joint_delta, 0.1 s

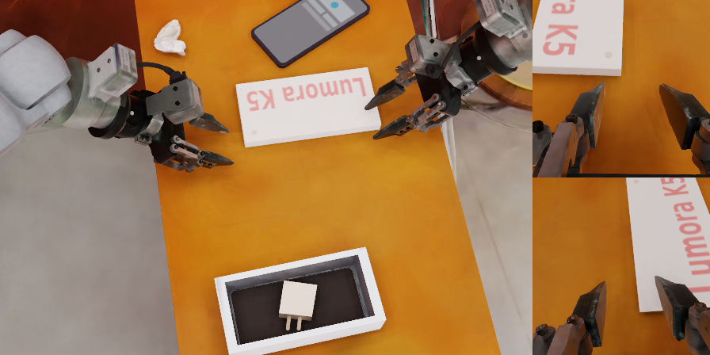R joints 33 49 -105 61 70 18 -57, 555 -167 42, -2 70 -72, 100 2 -1, 44. L joints -32 -62 100 -66 -71 -8 46, 555 40 34, -1 -69 -72, -100 0 1, 47. Camera 105 58 925, 40 -7 -91, -16 -99 0

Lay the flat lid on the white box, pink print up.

R478515507434515513473501 L519467491577492486540501
